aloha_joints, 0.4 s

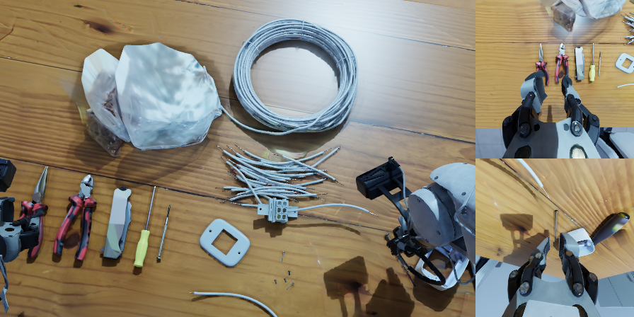R joints 30 -73 -71 -88 40 0 35, 423 -229 70, 0 0 -100, 59 -80 0, 18. L joints 114 -47 -110 -132 43 16 -65, 345 378 171, 58 1 -81, 1 -100 -1, 31. Camera 188 19 1029, 33 6 -94, 16 -99 0
[1.995, -0.817, -1.927, -2.309, 0.758, 0.271, -1.134, 0.26, 0.529, -1.272, -1.242, -1.531, 0.705, -0.003, 0.617, 0.15]

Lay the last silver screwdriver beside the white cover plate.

[1.995, -0.817, -1.927, -2.309, 0.758, 0.271, -1.134, 0.26, 0.465, -1.282, -1.242, -1.489, 0.713, 0.018, 0.596, 0.11]
